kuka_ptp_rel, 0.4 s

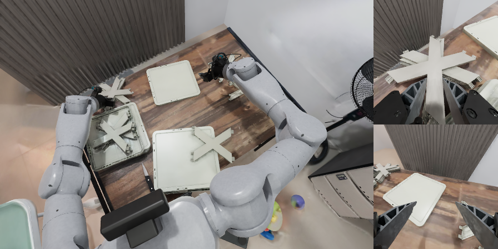R joints -55 -18 43 -75 63 20 23, 551 -423 156, 75 27 -61, 35 -94 2, 82. L joints 30 -82 -34 -26 -31 32 -26, 666 67 41, 51 -38 -78, -60 -80 0, 31. Camera 45 -84 935, 34 -16 -93, -43 -90 0

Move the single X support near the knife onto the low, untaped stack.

L: PTP_REL {A1 0.19, A2 0.24, A3 -0.08, A4 -0.61, A5 -0.02, A6 0.27, A7 0.16}
L: GRIP(0.0)
